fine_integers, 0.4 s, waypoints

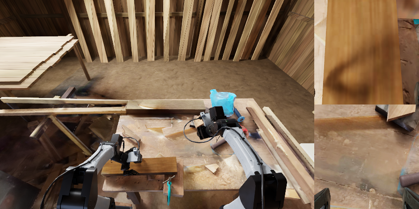R 387 -211 209, 44 14 -89, 32 -95 1, 71. L 229 164 93, 2 -69 -73, -100 -3 0, 98. Camera -81 28 899, 70 5 -71, 6 -100 -1
38735,-21099,20865,-29520,-4853,-7220,7150,22881,16372,9306,18057,-17558,7200,9820

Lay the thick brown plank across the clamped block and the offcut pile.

38723,-21101,20858,-29520,-4853,-7217,7062,22976,16510,5421,18140,-17470,7156,9820
